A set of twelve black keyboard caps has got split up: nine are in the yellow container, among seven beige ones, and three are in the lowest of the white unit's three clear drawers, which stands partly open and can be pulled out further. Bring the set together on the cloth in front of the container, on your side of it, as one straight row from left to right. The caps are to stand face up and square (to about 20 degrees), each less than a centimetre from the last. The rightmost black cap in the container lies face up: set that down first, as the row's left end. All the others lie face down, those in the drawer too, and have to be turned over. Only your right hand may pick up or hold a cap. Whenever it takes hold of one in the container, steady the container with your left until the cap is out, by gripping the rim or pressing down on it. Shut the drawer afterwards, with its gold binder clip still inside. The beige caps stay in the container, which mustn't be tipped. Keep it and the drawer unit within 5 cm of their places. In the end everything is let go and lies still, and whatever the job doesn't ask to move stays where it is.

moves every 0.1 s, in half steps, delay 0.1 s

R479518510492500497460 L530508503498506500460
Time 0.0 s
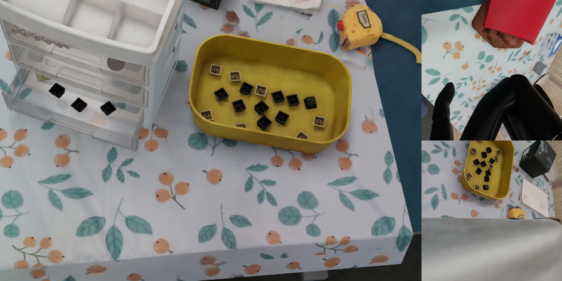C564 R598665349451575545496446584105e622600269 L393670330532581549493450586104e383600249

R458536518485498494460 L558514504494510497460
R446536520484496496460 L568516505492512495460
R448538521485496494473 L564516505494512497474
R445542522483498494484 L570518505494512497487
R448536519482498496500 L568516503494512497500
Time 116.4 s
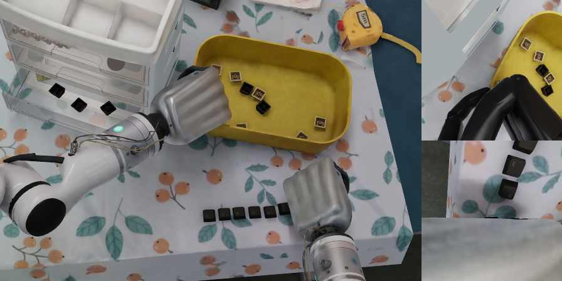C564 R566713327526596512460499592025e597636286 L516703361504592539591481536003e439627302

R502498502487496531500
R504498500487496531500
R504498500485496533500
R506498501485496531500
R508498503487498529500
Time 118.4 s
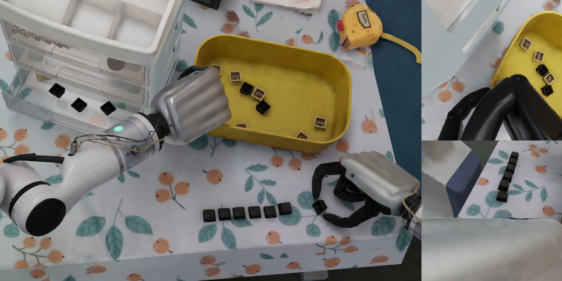C564 R566713327428563471460495591025e608621288 L516703361504592539591481536003e439627302

R496498498500494500500
R494500497500490500500
R494500501500492500495
R496500502500496500495
R498498500500498500495
R498498500500500500495
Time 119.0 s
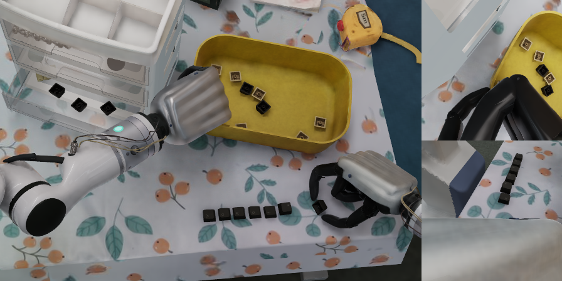C564 R565713327429563468455495589025e607621289 L516703361504592539591481536003e439627302

R498498502500500500495
R500498502502500500495
R500500502502500498495
R500500500500500500495
R500500500498500500495
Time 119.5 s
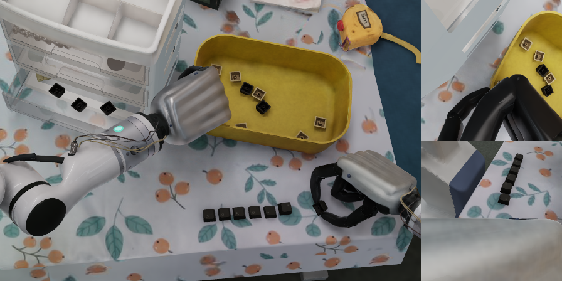C564 R565713327429563468455495589016e607621289 L516703361504592539591481536003e439627302

R502500502500500498495
R500500500500500500495
R500500500500500500495
R500500500500500500507
hold
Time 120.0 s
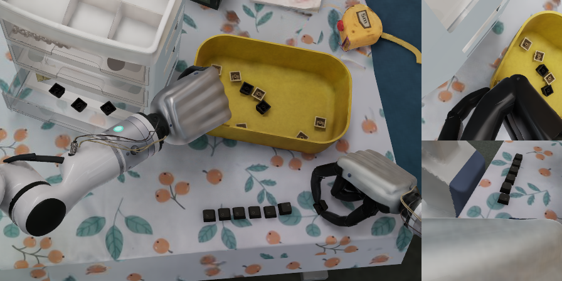C564 R565713327429563468455495589015e607621289 L516703361504592539591481536003e439627302

R498496500503502488500
R498492500509506475500
R494488497507510471500
R486486495505510470500
R480486496507510469500
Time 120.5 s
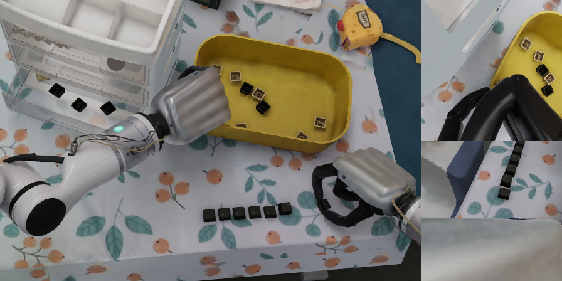C564 R566712327443578475458498591015e610613291 L516703361504592539591481536003e439627302

R476488496507510469500
R470490495507510471500
R470492497509510471500
R468492497509510471500
R472496497509510471500
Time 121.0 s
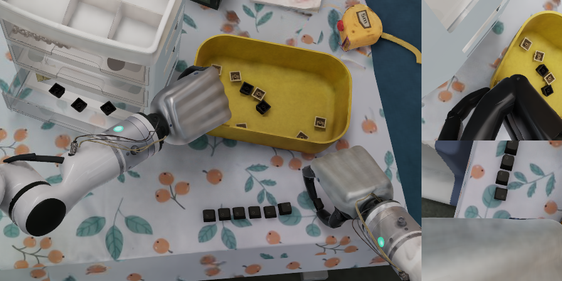C564 R563711327469594486464502593015e610612291 L516703361504592539591481536003e439627302

R472496499509510471500
R478500498511510469500
R478500500511510469500
R484504498511510467500
R486502503511510467500
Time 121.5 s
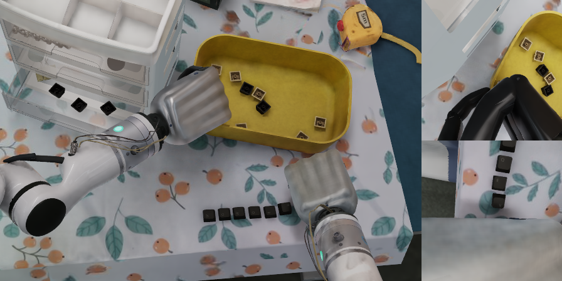C564 R560711326503600497473504596015e598630292 L516703361504592539591481536003e439627302

R490504501511510467500
R492504501513510467500
R494504499512510465500
R496506500509508471500
R496506502508506481500e461530470
